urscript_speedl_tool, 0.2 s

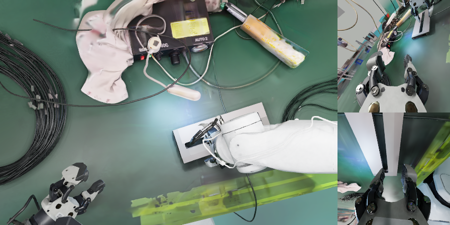R 203 791 25, -2 100 -1, 37 0 -93, 45. L -98 705 -41, 68 9 73, 53 62 -57, 55. Camera 853, 11 98 15, 99 -11 0

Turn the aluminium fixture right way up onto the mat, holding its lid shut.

speedl(in_tool([-0.008, -0.003, 0.021, 0.01, 0.09, 0.28]), a=5) # right
rq_move(163) # right
speedl(in_tool([0.009, 0.029, 0.014, -0.06, 0.05, 0.08]), a=5) # left
rq_move(140) # left
